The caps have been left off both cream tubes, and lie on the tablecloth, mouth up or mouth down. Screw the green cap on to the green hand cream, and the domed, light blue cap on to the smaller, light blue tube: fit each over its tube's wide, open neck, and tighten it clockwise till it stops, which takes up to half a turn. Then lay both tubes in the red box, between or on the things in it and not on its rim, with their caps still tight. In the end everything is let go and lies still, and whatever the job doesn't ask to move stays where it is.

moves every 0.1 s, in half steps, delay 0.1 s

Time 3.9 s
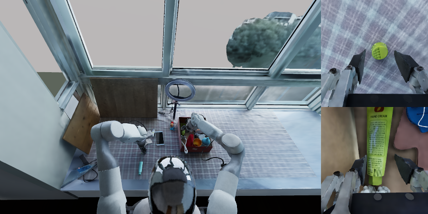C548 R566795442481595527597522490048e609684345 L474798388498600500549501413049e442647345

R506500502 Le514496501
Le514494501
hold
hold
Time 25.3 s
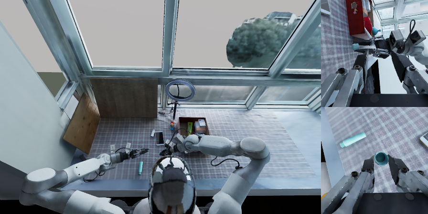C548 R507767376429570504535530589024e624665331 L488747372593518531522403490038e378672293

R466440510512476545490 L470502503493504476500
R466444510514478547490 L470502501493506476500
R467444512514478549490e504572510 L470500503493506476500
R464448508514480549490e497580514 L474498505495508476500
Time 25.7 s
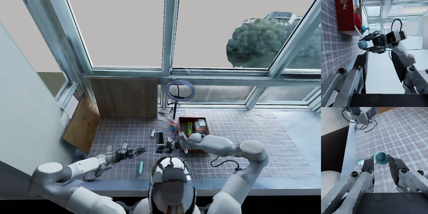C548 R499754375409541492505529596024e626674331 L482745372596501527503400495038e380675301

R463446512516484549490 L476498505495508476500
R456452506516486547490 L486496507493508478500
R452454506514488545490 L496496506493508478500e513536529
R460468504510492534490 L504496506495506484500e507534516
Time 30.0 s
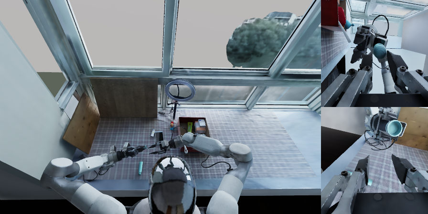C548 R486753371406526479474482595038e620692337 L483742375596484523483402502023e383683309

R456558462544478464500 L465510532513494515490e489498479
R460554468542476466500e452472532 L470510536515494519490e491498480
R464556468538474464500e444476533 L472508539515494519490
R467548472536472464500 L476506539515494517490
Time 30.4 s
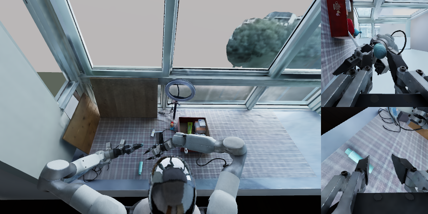C548 R477767365421558479452463580038e610684344 L476745381596493526494400493023e381683306

R471542471538468464500 L476506541515494517490
R481544473534466462500 L478508541515496519490
R483544475530464462500 L480504545515496519490
R487538483530462462500e401476525 L484504545515498519490
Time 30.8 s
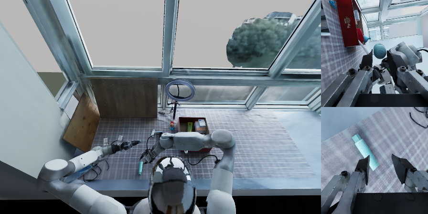C548 R472777359444581482426461555038e593676351 L472747389596503529508402483023e381681306

R491534486528462461500e401486519 L486504543515498519490
R489524488522464463500 L486504543515498517490
R492520490520464465500 L488504541515498515490
R500514500515474473500e436512505 L490504533511498514490
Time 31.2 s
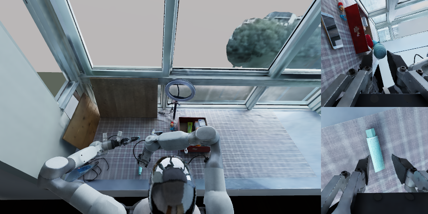C548 R471784355474596487406478525038e573672355 L469748397594512531521406474023e382679308

R502510500509482482500e472538505 L493500522506500510490
R496506498502494494500 L497498512
R494502496 L498498506
hold
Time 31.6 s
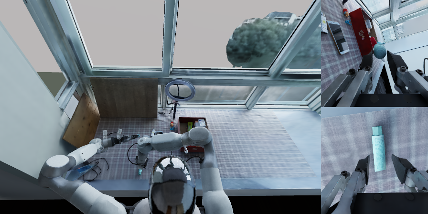C548 R471786354486599491402487513038e565674355 L468749401594516531526408470023e383678309

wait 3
R498518496
R496536492
R496548490500498498500e498564504
R493550488e502574504
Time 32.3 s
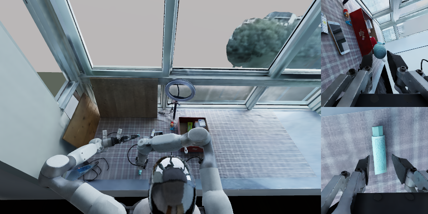C548 R471791354486599491402487512038e564678356 L468749401593517531526408470023e383678309

R491530488
R496514496
R498502502e506522500
Re508520500
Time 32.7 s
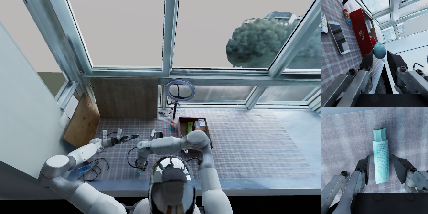C548 R470796353487599491401488512038e564687356 L468749401593516531526408470023e383678309

hold
hold
hold
hold
R500502500500500500461 L504500496
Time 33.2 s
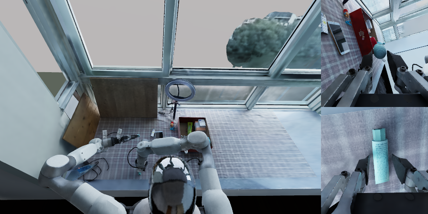C548 R469796353486599491402488512038e565689356 L468749401593516531526408470023e383678309

R500502500500500500461 L506502492500498504490
R502496504500500500472 L513504483496496508490
R504490506500500500475e520528499 L519504477494496508490
R517468521500512504475e548526498 L525502471494498508490
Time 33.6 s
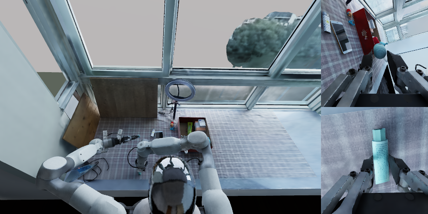C548 R470796353487599491401488512026e567689356 L469749400592521533531409472023e382677306

R521452527498524510475 L525504471496498510490
R534448544501538512490 L525504471496498510490
R538448550501546514490 L527504469494496510490
R543452554499550516490e595518479 L527504469494496510490
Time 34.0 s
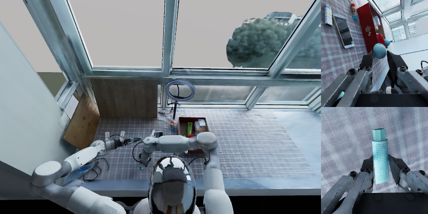C548 R475787361479598495407482533026e580691355 L473751395589530535539412475023e379675300

R541454556499552518490e593528473 L529502469494498508490
R541458552495552520490 L527504473494498508490
R541456552493550522490 L527506473496496510490
R543456558493550522490 L529506475496496510490
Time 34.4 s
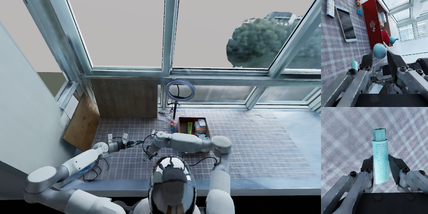C548 R484778373466594503430472565026e598695349 L478752390585538537547414479023e378675294

R543456558491548522490 L533506474494498510490
R537454556491546522490 L531508482494498510490
R535452556491544522490 L529510487494496510490
R522460539493532516490 L524508491496498508490
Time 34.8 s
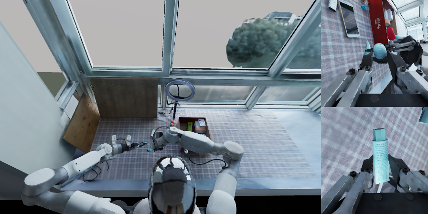C548 R492768386454588512462469587026e611699342 L483755387580546538555418484023e377674293

R513468529494520510490 L520504493
R503482512498508506490 L508502498
R502494508 L504502496
L502502496
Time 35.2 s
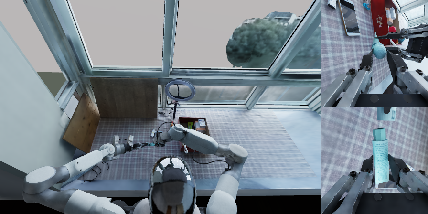C548 R494763391450585515475469592026e615701339 L485755387579548538557419484023e378673294

L502502496
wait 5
L500510496506488500507
L500520490512478499500
L511520481506488498500
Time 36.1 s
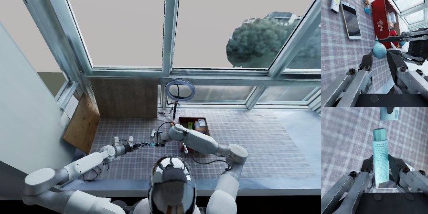C548 R494763391450585515475469592026e615701339 L485756387576547545558420485023e377674293

L518508491
L514502505
L512504507
L512508509
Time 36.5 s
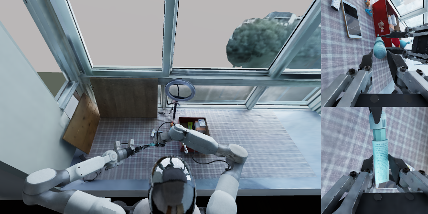C548 R494763391450585515475469592026e615701339 L487759386575546548558420486023e377675294

L514510509
L512508507512508507500
L508506506525514515500
L504504502554530531500e500510506
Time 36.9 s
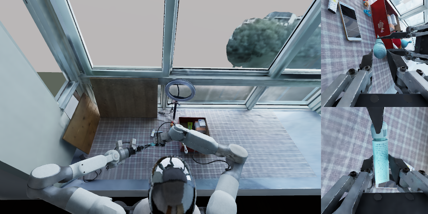C548 R495763392450585516476469592026e615701339 L490760388575545548560423479023e379675298

R498500496 L502502500578542544500e498514502
R498498496 L502500500584546546500
R498500500 L500502500584546548500
L500502502586546548500
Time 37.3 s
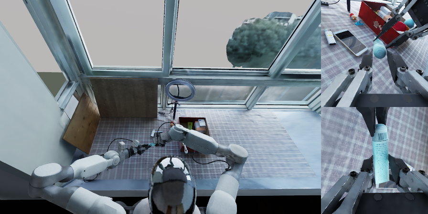C548 R495763391450585515475469592026e615701339 L491760387576541550563472427023e379676299

L500500502586546548500e500512502
L500500502584546548500e496518496
L500498502586546546500
L502498502586546548500
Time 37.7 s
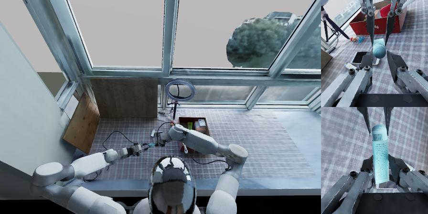C548 R494763391450585515475469592026e615701339 L491761387579537549531545416024e379677301

L502500502586546548500
L502500500586548548500e496516494
L500500502584546548507e494520490
L500500502586544548500
